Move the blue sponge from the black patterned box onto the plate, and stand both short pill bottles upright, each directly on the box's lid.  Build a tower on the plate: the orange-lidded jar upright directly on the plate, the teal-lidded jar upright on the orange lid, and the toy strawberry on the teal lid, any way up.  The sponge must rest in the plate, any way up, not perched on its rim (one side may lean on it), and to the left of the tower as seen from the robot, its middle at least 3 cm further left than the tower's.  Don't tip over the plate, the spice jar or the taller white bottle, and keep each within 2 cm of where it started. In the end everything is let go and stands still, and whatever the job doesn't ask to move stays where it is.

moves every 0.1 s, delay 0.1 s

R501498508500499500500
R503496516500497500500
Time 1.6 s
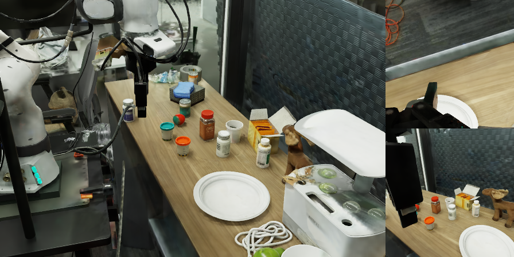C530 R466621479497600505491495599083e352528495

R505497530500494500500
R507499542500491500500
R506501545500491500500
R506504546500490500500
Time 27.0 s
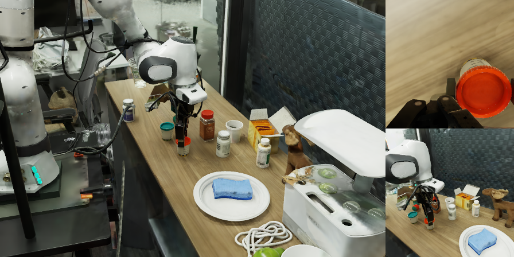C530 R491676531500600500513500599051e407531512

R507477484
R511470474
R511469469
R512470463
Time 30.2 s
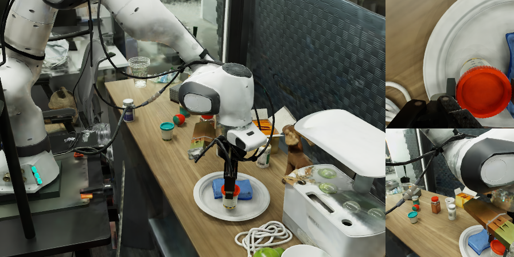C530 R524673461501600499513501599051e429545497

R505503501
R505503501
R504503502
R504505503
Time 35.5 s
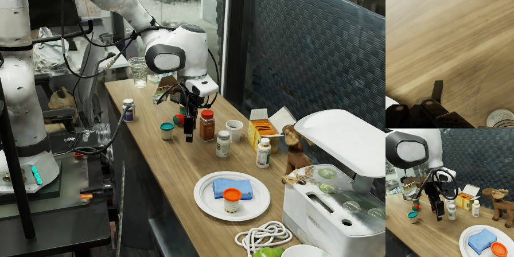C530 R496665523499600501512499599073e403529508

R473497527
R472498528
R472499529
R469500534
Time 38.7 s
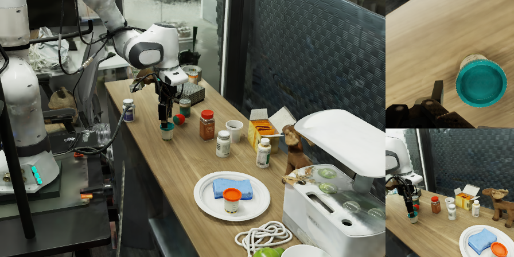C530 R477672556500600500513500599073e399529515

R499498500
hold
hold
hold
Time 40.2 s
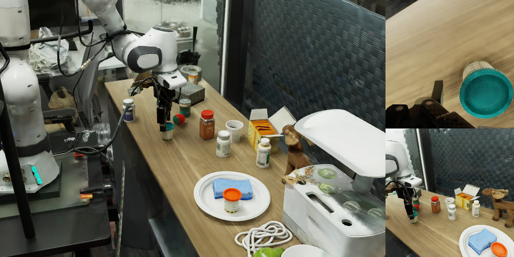C530 R475675555500600500513500599073e401530516

R505506503
R505506502500500500460
R504505502500500500460
R504503502500500500461
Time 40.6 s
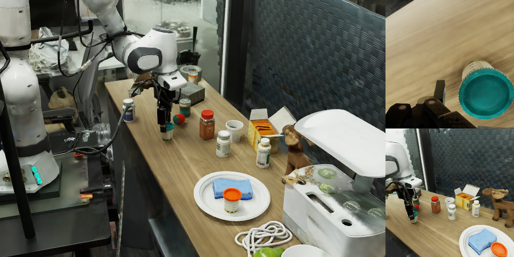C530 R476677555500600500513500599060e402530516

R503501502500500500471
R501500501500500500480
R500500500500500500480
R500492497500500500480
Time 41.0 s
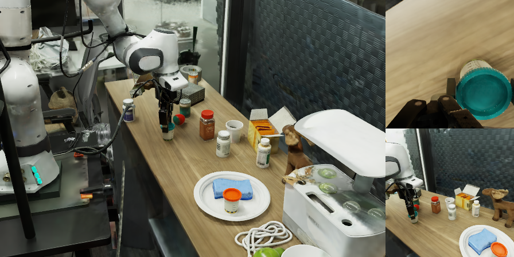C530 R477677556500600500513500599051e403530517

R501484495
R507477483
R512470471
R513468464
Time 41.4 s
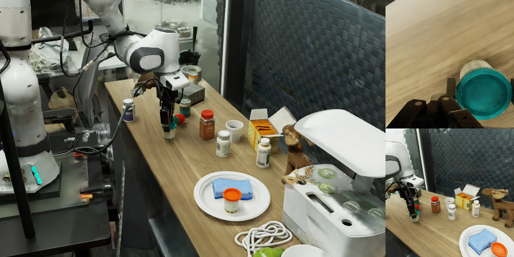C530 R479675554501600500514500599051e402530516

R514468458
R513471455
R513473454500498502490
R508478463500497502490
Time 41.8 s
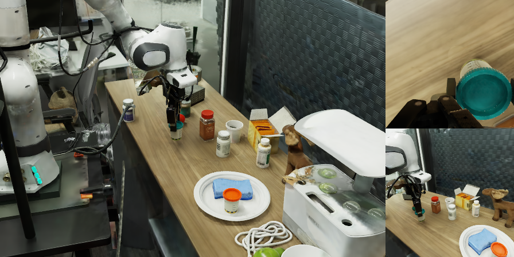C530 R486669542501600500515500599051e400529512

R509480464500497502490
R510481463
R513480459
R509482465
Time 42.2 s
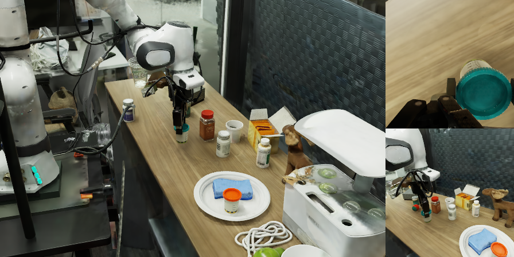C530 R491665532501600500514500599051e399528509

R510482464
R511483463
R513482460
R510485467
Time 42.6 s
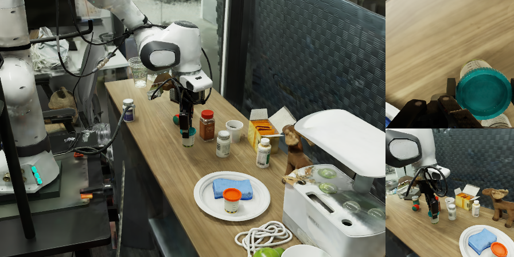C530 R496662521501600499514501599051e400528507

R511486466
R512488465
R515488461
R513491468
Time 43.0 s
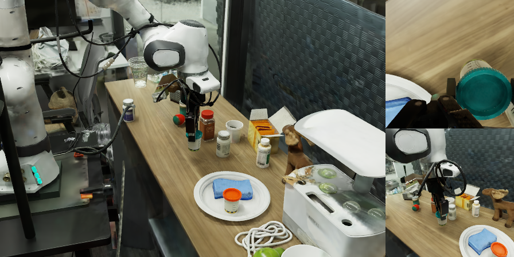C530 R501659510502600499514501599051e401529505

R514492467
R515492466502499502490
R518492462502499502490
R514493469502499502490
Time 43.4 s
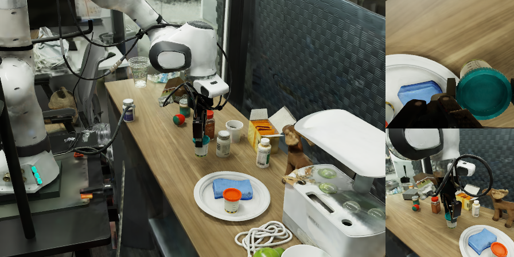C530 R506657499502600498514501599051e404530504

R515493468502499503490
R516494467502498503490
R519494463502498502490
R515495469502498502490
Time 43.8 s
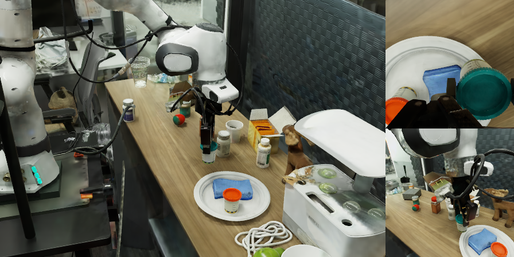C530 R512656488502600498514502599051e408531502

R516496468503499502490
R517496467503499502490
R520496463503498502490
R516496470502498502490
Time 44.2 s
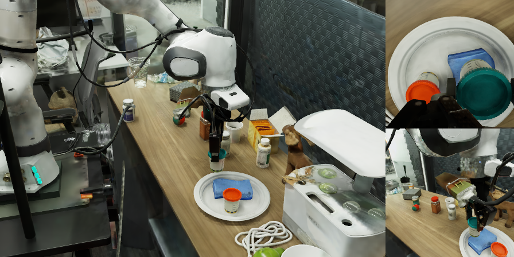C530 R517656478502600498514502599051e413534501

R516499470502498502490
R515501472503498502490
R515502473503498502490
R513501476503499502490
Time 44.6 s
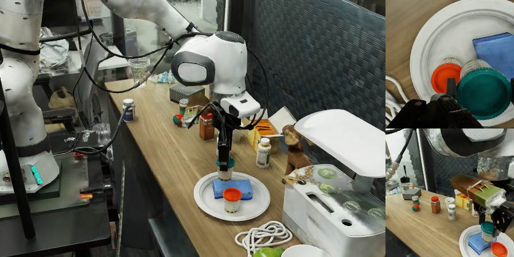C530 R522656468501600498514502599051e418537499

R511504482503499502490
R508506488503499502490
R506507492503498501490
R504506494503498501490
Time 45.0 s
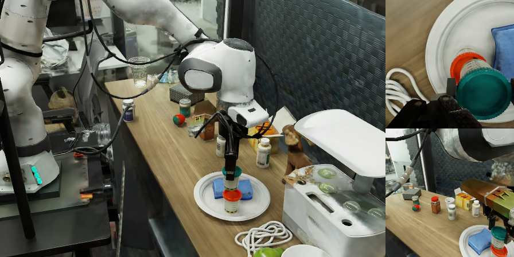C530 R525659463500600497514503599051e423540498

R503504495503498501490
R503503497503499500490
R502504499503499500490
R501505500503499500490
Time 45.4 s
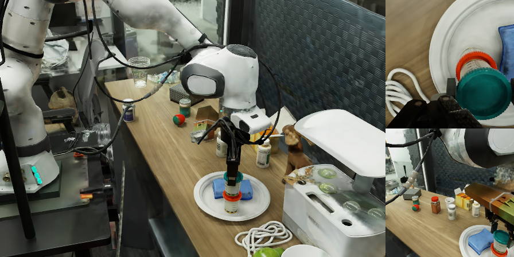C530 R525662461500600497514503599051e425541498

R501503501503498500490
R502501500503498499490
R501500500503499499490
R501500500503499499490
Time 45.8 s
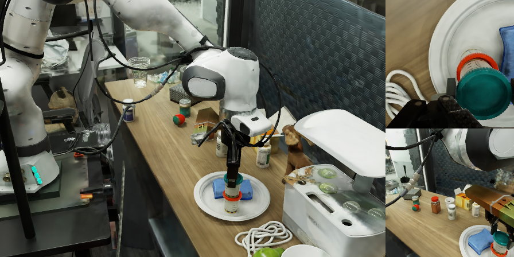C530 R525663461499600498514502599051e426542498

R501500500503499499490
R501500501503499499490
hold
hold
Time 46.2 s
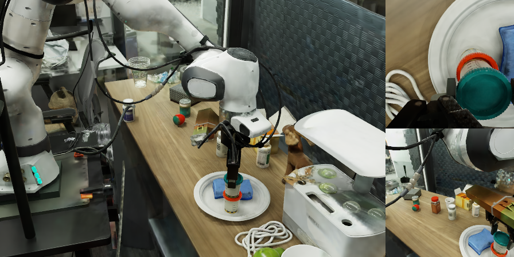C530 R525663461500600500513501599051e426542497

hold
R500499502
R500499502
hold
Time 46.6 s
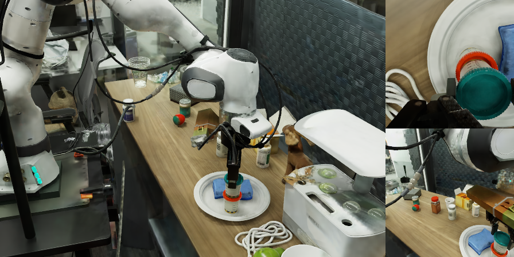C530 R526663461500600500513500599051e426542497

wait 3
R499502500
R499504500
R499504500500500501522
R499504500500500501522
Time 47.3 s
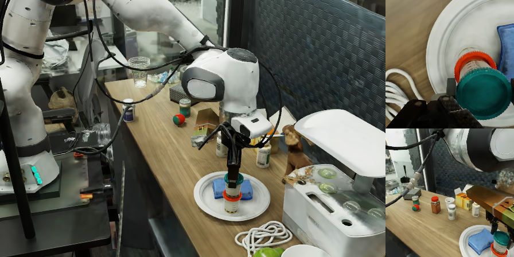C530 R526663461500600500513499599051e426542497

R499504500500500501521
R499502499499500500514
R500501499499500500505
hold
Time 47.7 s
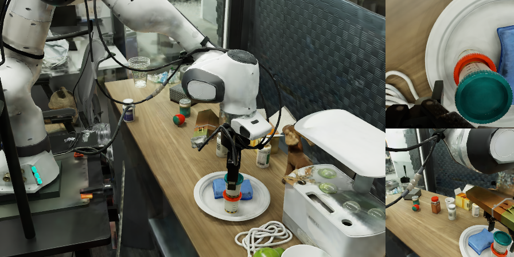C530 R525664462500600501513499599073e426542497

R500492501
R500484504
R500474519
R498466535
R494467548
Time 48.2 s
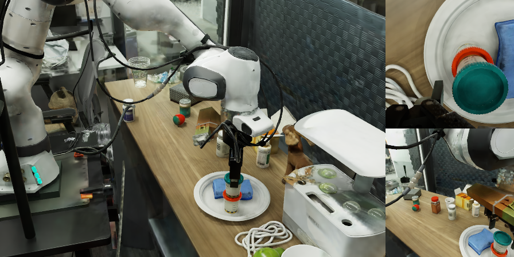C530 R528660464501600501512499599073e425541498

R491472553
R488479553
R485487536499502502500
R484492534499502502500
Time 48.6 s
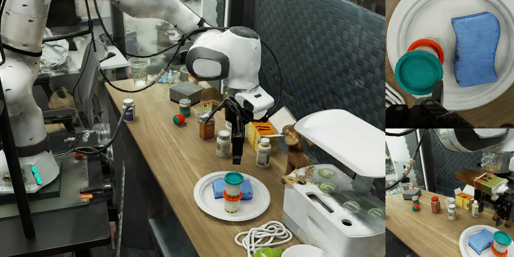C530 R529654480502600501511499599073e421539502

R484494535499502502500
R485494541498502502500
R486494533498502502500
R486495536498502502492
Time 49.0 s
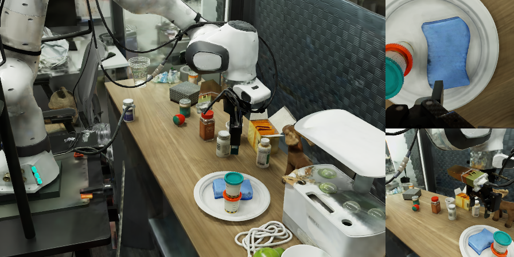C530 R529653491501600502510498599073e420538504

R486497537498502502492
R486498542498502501495
R486497532498502501500
R487499533498502501500
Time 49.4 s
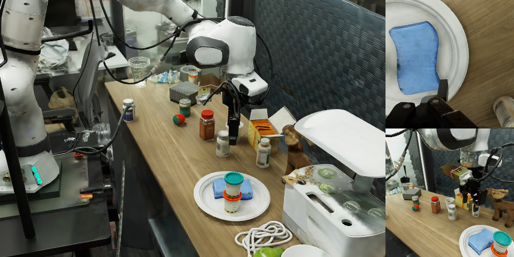C530 R528654504500600502510498599065e420538507

R488501534498503501500
R488503539498503500500
R489502530498502500500
R491506531497502500500
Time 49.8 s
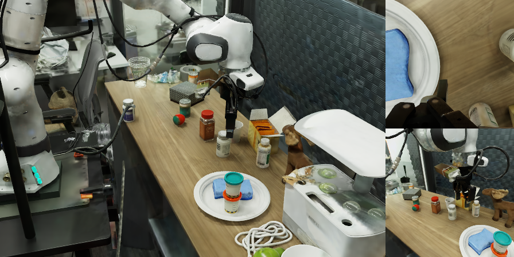C530 R527655515499600503511497599065e419538510

R493508530497502499500
R494511530497502499500
R496511524497502499500
R497512519497502499500
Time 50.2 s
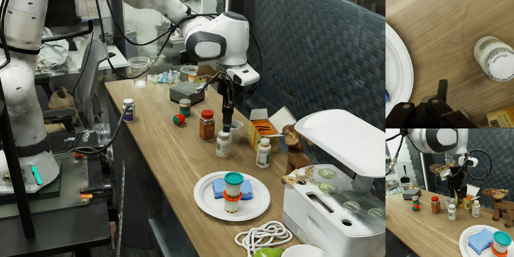C530 R526657525499600503510498599065e420538512

R498512514497502499500
R498512511497502499500
R498511509498502499500
R499509508498502499500
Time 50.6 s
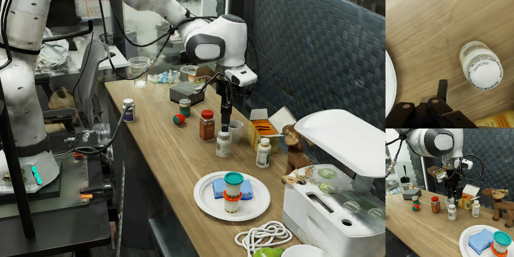C530 R525660529499600502510498599065e421539514

R499507506498503499500
R499507505498503499500
R499508504498503499500
R500509504498502499500
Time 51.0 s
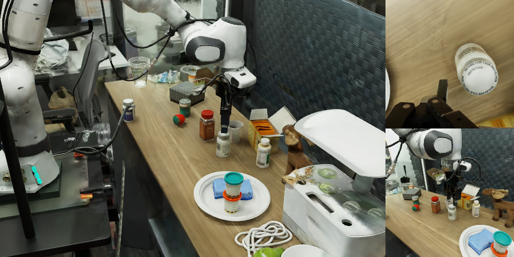C530 R525662531499600502511498599065e422540515

R500509504498502499500
R500506503498502499500
R500504502498502499500
R500502501498502498500
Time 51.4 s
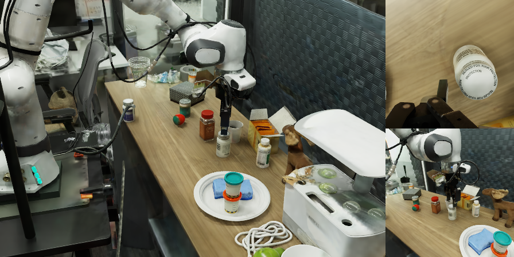C530 R525664531498600502510498599065e422540515

R500501501498502498500
R499501501498502499500
R498501501498502499500
R498501500
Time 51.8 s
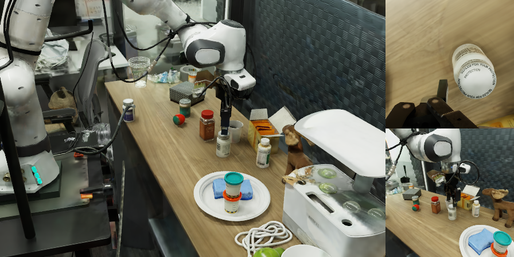C530 R525664532499600502511498599065e423541515

R498501499
R498501497
R498500497
R499499497
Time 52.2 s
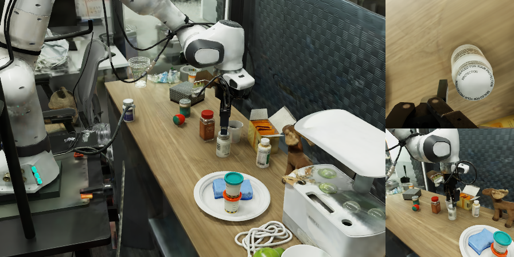C530 R525665532500600500512500599065e422541516

R499498499
R499498500
R499498501
R499498501
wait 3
R499505499
R499511497
R499516497
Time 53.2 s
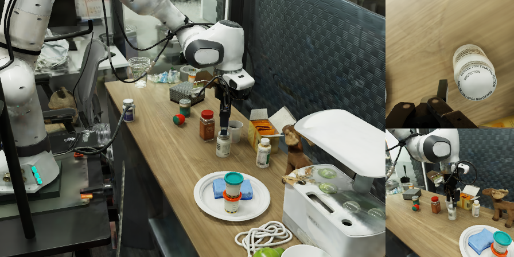C530 R525665532500600500512500599065e422541516

R500519498
R502516499
R503513500
R504509500
